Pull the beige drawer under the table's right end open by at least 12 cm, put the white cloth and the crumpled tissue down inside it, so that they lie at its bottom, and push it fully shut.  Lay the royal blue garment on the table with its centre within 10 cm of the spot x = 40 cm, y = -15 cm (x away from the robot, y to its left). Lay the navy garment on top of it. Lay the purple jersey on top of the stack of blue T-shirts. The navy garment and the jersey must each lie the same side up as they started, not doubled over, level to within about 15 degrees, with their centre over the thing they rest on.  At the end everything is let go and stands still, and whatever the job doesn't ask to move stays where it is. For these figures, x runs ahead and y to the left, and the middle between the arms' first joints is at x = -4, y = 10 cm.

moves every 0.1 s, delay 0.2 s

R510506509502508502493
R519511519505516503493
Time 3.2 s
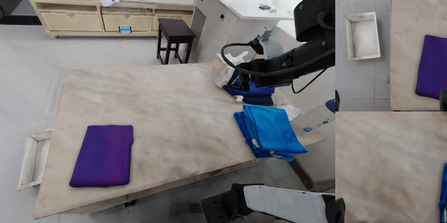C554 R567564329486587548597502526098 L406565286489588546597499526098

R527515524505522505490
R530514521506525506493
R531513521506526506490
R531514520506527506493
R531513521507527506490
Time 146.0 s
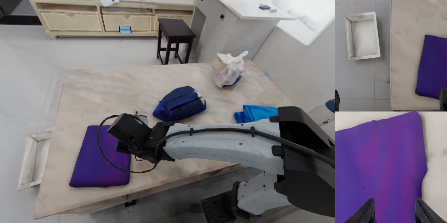C554 R478626305457582537589544506039 L406565286489588546597499526098

R497496501
R497496501
R498497501
hold
hold
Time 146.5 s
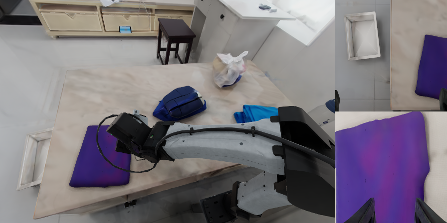C554 R478625305456582536589545506039 L406565286489588546597499526098

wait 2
R502507498500499498500
R504514497499499497500
R506521495498499495500
R507526494498499493500
R508528493498499493500
R509526493498499494500
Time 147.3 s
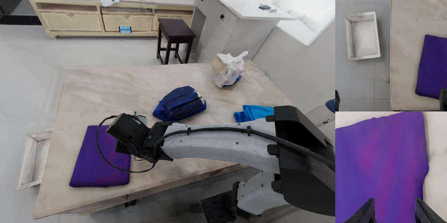C554 R478627304458583535590543506039 L406565286489588546597499526098

R509522494498499495500
R509520495498499495500
R509520495498499495500
R509520495498499495500
R510520495498500495500
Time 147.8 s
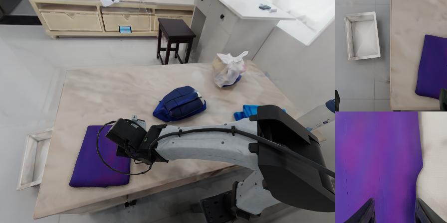C554 R478633303462586533592538506039 L406565286489588546597499526098

R510519495499500495500
R510518495499500496500
R509515496499500496500
R509513497499500497500
R508512497
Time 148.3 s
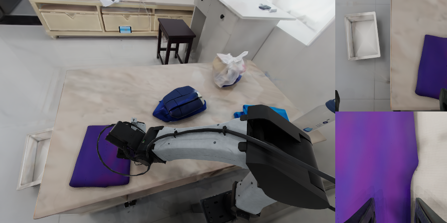C554 R479636302464588532593536507039 L406565286489588546597499526098

R508511497
R508511497
R508511497
R507509498
R504505499
R502502500
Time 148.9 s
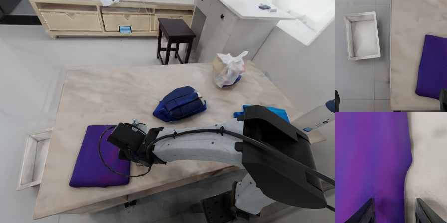C554 R481639302466589531594534506039 L406565286489588546597499526098

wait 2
R498500500
R495500500
R492500500
R490500499
R492501500500500500490
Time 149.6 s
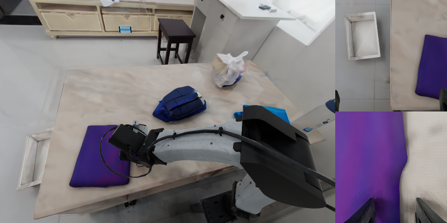C554 R481639302466589531594534506039 L406565286489588546597499526098

R497502500500501500490
R500502500499501500484
R503503501499501500488
R504503501500501500484
R506504500499501499489
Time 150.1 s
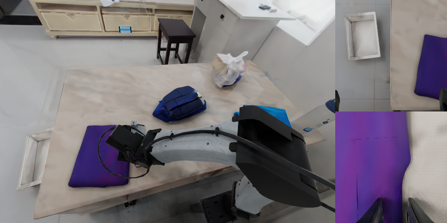C554 R480640301466589531594534507022 L406565286489588546597499526098

R506503500499501499486
R505503500499501499490
R505502500499501499492
R504502500499501499492
R504502500499500499492
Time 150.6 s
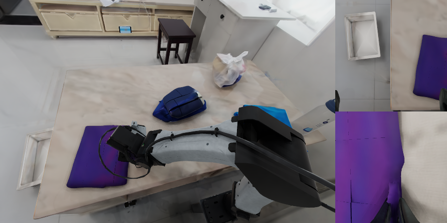C554 R480641301466589531594534507009 L406565286489588546597499526098

R504502499
R504502499
R504502499
R503501499
R503501499
R503501499
R503501500
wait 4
R498487500
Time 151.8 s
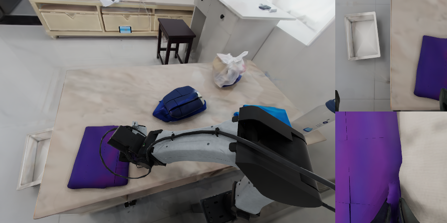C554 R481641301466589531594534507009 L406565286489588546597499526098

R495475500
R495459501501500500492
R489445505503500503492
R495433507505498504492
R500426510506497506492
R510437510507495508492
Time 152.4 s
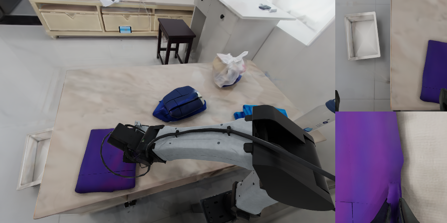C554 R487638298477594526597522506009 L406565286489588546597499526098

R516451509506494509492
R526466504505493507492
R521478501503494504492
R522481500503493504492
R524481501503493505492
